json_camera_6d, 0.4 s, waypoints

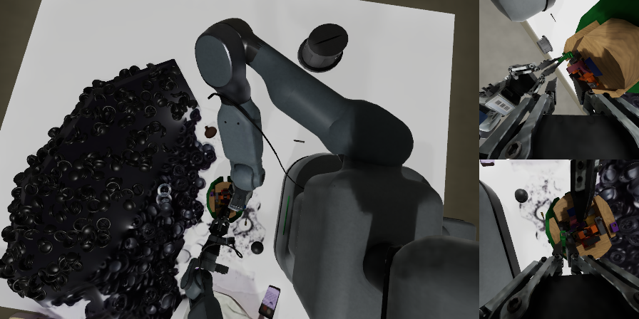R -7 158 963, -11 37 92, -94 -34 2, 7. L -52 190 935, 31 -84 44, -57 20 79, 30. Camera 1187, 0 -12 -99
{"right": {"position": [-0.007, 0.158, 0.963], "rotation": [-0.324, 0.862, -0.391, -0.939, -0.342, 0.025], "gripper": 0.007}, "left": {"position": [-0.052, 0.190, 0.935], "rotation": [0.757, 0.502, 0.418, -0.573, 0.204, 0.794], "gripper": 0.030}}

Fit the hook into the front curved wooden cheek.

{"right": {"position": [-0.011, 0.157, 0.962], "rotation": [-0.486, 0.784, -0.385, -0.858, -0.511, 0.043], "gripper": 0.000}, "left": {"position": [-0.052, 0.190, 0.935], "rotation": [0.757, 0.502, 0.418, -0.573, 0.204, 0.794], "gripper": 0.030}}
